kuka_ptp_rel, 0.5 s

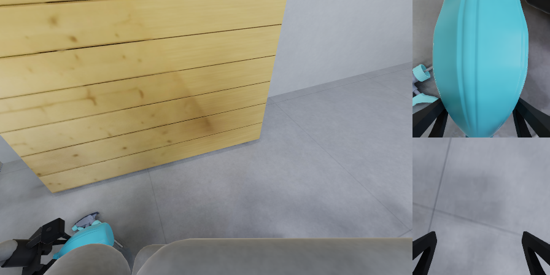R joints -10 44 36 -34 20 50 -20, 260 -682 68, 18 -22 -96, -78 -62 0, 89. L joints 54 48 53 -105 7 -15 -86, 232 432 111, 22 -55 -81, -90 -43 5, 65. Torso joints 16. Base. Camera 64 62 732, 70 -1 -71, -1 -100 0

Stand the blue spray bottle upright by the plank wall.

L: PTP_REL {A1 -1.35, A2 -3.02, A3 -1.85, A4 -14.14, A5 -5.17, A6 16.55, A7 0.14}
L: GRIP(57.3)
